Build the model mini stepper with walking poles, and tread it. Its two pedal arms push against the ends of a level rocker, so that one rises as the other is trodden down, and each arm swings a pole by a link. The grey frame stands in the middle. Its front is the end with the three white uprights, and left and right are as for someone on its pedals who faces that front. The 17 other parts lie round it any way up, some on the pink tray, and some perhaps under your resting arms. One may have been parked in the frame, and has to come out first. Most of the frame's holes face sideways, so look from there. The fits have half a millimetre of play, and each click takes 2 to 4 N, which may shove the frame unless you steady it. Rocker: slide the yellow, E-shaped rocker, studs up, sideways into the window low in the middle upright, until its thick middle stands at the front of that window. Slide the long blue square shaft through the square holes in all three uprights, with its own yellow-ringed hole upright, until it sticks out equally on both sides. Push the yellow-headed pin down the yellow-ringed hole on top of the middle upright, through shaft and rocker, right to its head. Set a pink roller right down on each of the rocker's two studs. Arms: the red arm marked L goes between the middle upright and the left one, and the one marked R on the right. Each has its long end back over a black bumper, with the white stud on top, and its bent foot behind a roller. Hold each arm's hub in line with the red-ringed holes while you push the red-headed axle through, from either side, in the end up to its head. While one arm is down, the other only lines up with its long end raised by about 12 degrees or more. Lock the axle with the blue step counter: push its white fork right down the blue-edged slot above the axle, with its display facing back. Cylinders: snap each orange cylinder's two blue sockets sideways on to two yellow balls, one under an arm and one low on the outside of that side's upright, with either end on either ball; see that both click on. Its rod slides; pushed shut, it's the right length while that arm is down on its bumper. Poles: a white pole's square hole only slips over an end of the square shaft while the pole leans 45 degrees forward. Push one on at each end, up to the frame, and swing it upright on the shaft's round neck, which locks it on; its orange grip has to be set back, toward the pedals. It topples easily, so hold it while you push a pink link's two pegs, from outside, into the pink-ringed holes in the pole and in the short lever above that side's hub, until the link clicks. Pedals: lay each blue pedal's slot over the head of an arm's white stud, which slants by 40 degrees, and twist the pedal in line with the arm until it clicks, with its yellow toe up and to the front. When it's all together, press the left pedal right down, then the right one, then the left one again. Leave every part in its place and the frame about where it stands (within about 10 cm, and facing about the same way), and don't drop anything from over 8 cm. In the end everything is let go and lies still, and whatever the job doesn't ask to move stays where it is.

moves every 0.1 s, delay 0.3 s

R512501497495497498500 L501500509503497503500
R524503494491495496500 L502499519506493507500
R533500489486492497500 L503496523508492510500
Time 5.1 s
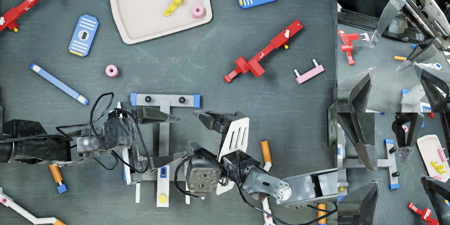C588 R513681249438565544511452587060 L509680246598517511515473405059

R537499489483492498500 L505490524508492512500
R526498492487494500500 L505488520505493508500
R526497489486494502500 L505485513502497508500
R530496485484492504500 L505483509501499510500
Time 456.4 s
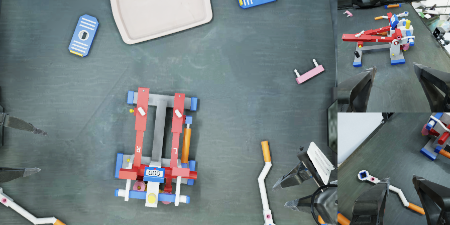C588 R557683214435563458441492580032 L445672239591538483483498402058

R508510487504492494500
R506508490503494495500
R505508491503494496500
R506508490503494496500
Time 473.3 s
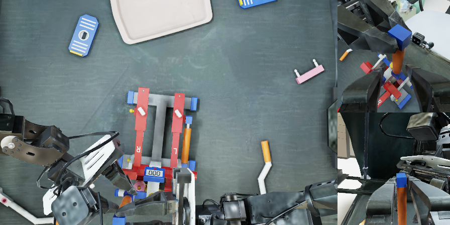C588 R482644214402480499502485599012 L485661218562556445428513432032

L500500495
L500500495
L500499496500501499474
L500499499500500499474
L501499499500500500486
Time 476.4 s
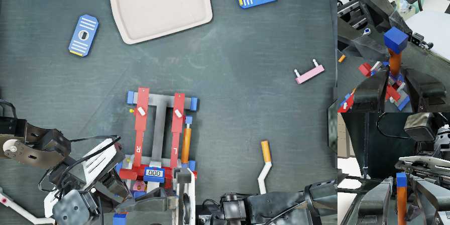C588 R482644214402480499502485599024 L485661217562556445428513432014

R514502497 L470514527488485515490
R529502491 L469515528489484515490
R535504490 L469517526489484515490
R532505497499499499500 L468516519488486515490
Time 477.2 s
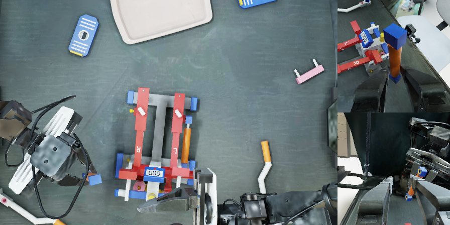C588 R491646214402480498502485599025 L468666229561559447453473416014

R497513504496493486500 L496522507486486514490
R496515505495492483500 L502523507486485515490
R498517508496493480500 L504525506486485515490
R500516510496494480500 L505525506486485514490
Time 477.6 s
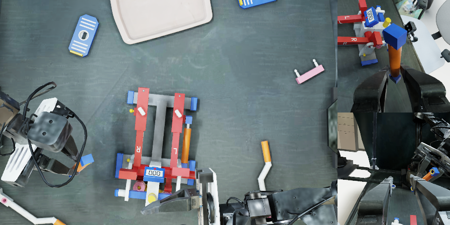C588 R492648212401487493494487599025 L462670231561560448470456415014

R504515513496496479493 L505525507486485514490
R507516516497497479493 L505525508486484514490
R510516519498499479495 L504526507486484514490
R513516523499500479500 L503527508487484515490
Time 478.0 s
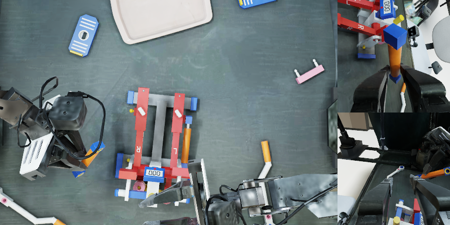C588 R491656214402513482482495598024 L464677233560561448496437422014

R513517526499503478500 L502527508487484515490
R513516529500504478500 L501527509487484514490
R506517530501506479500 L500527508487484514490
R499518531502507479500 L500527509488484514490
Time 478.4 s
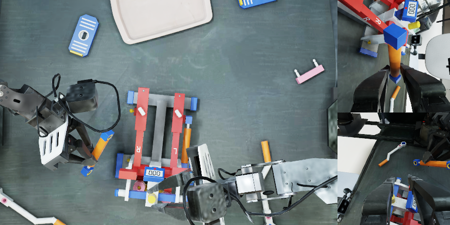C588 R494663220410538480479502598019 L467684235560562449520427435014

R490522532503508480500 L499526509488484515490
R485525533502509480500 L497527509488484514490
R488518523501507486500 L496520507492489510490
R489518525501508487500 L495519506493490509490
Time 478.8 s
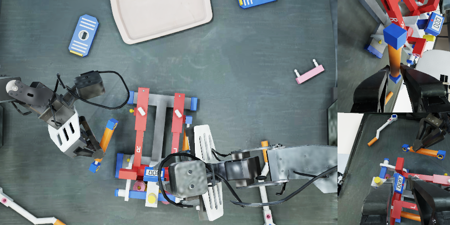C588 R496669229422560486486505599018 L469692237560563451543423453014

R488519528501509486500 L495520506493489510490
R491515524501507489500 L494517505494491508490
R492512525501507490500 L494515505495492508490
R493513526501508489500 L494515505494492508490
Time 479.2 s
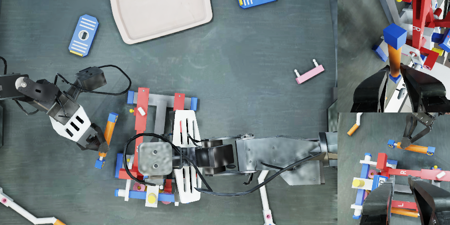C588 R491676237433574494496504600018 L469697239559565452557424468014

R494514527501509489500 L495516504495493507490
R496512524501508490500 L496516504496494506490
R498505515500505494500 L502516501497496505490
R499502509500503497500 L507516499498498504490
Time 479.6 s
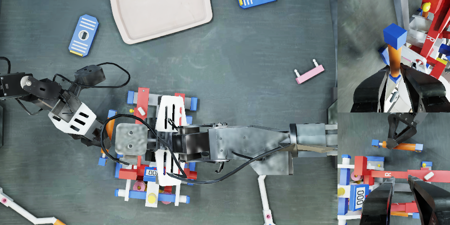C588 R488682245444583501505502600018 L470701240559566454565427478014

R499498504 L510512498
R500498503 L510509497
R500498503 L507507498
R500498502 L506506499
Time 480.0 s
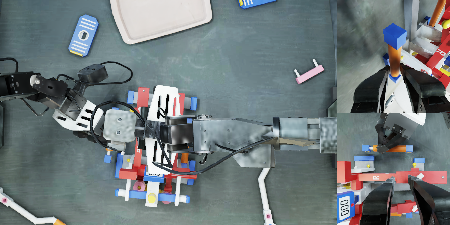C588 R487684250450587505510500600018 L472706241558568455570430484014

R500498502 L505505498
R500499502 L505505498
L505505498
R499498501 L504504498
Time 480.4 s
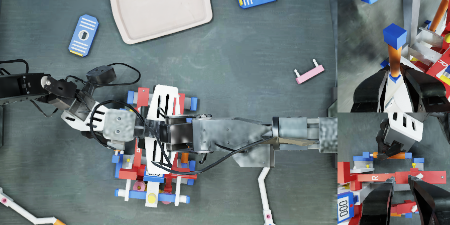C588 R487684250451587505510500599018 L475708241558568455570430484014

L501503499
R500498499 L499502499
L498502499
L497501500
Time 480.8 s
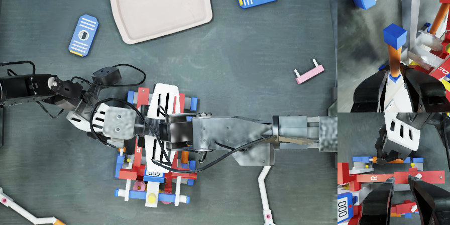C588 R487684251451587505511500599018 L478709240558568455570430484014

L497501499
L497501499
L497502499
L498501499
L498501499
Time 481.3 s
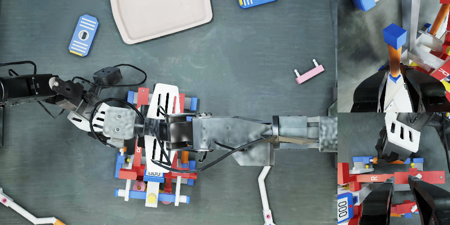C588 R487684250451587505511500599018 L478709240558568455570430484014

L498501499
L498501499
L498501499
hold
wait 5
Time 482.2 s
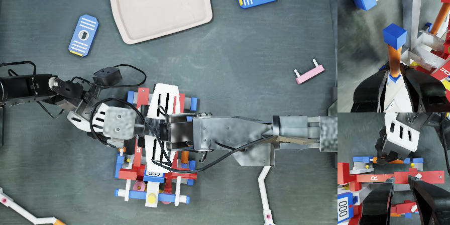C588 R487684250451587505511500599018 L477710240557568455570430483014

R500501500500500500481 L500499500501499499490
R500501500500500500481 L501499501502498499490
R500501499500500500494 L501499500503498499490
L502498501503497499490
R500510501 L502499501504497500490
R500521501499500500500 L501500500503497500490
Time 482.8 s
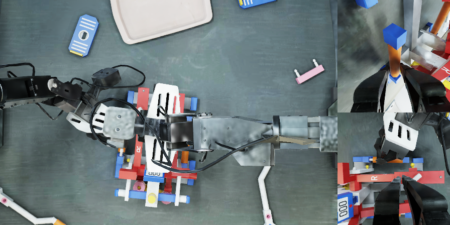C588 R487684250450587505511500599000 L477710240558568456570430483014

R502529503 L501499501503497499490
R503532504 L501499501503497499490
R503526505 L500499501502498500490
R503523504
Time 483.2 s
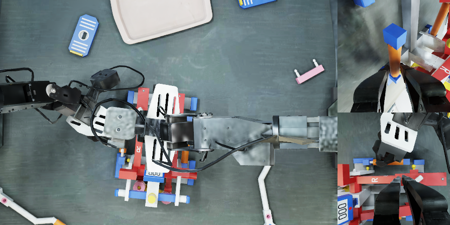C588 R486686250449586505511501599000 L478710240559570460570431483014

R504525503
R505527504501500497500
R506524503501500497500
R507522502500500497500
